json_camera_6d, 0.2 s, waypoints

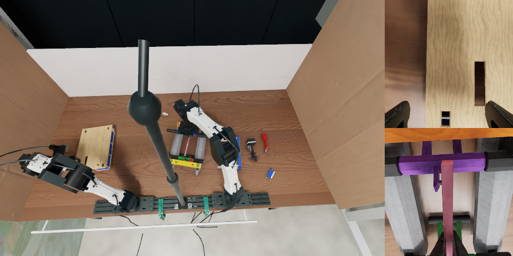R -15 43 1005, 1 52 85, 98 17 -11, 6. L -639 180 959, 3 2 100, 99 -13 -3, 66. Camera 1010, 0 -52 -86
{"right": {"position": [-0.015, 0.043, 1.005], "rotation": [0.202, -0.835, 0.512, 0.979, 0.169, -0.110], "gripper": 0.006}, "left": {"position": [-0.639, 0.180, 0.959], "rotation": [-0.134, -0.991, 0.027, 0.991, -0.135, -0.025], "gripper": 0.066}}

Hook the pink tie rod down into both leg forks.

{"right": {"position": [-0.021, 0.052, 0.997], "rotation": [0.167, -0.844, 0.510, 0.986, 0.145, -0.083], "gripper": 0.000}, "left": {"position": [-0.638, 0.180, 0.960], "rotation": [-0.133, -0.991, 0.028, 0.991, -0.134, -0.026], "gripper": 0.067}}
